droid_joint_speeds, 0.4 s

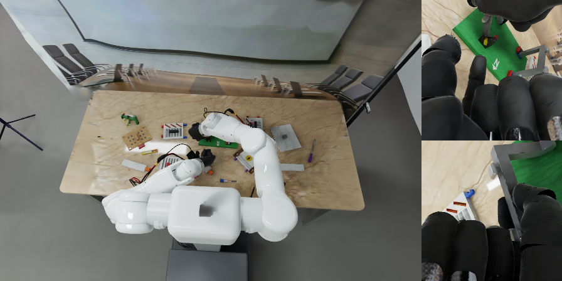R joints -8 -93 -42 -47 -83 -17 -25, 559 67 63, 46 -29 -84, 7 -93 36, 10, tips 15 -134 183, 14 -155 183, -3 -130 114, 11 -124 105, 25 -126 96. L joints 76 -55 -32 -109 155 -37 -7, 419 59 75, 72 44 -54, 35 -90 -27, 24, tips -14 140 200, -13 162 187, -25 138 99, -4 131 97, 12 130 94. Camera -166 -34 1308, 47 3 -88, 5 -100 -1

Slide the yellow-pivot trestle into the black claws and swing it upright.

[-0.02, 0.28, 0.07, -0.21, 0.00, 0.38, -0.08, 1.00, 0.000, 0.000, 0.000, 0.000, 0.000, 0.000, 0.000, 0.000, 0.000, 0.000, 0.000, 0.000, 0.000, 0.000, 0.000, 0.00, 0.00, 0.00, 0.00, 0.00, 0.00, 0.00, 0.75, 0.000, 0.000, 0.000, 0.000, 0.000, 0.000, 0.000, 0.000, 0.000, 0.000, 0.000, 0.000, 0.000, 0.000, 0.000]
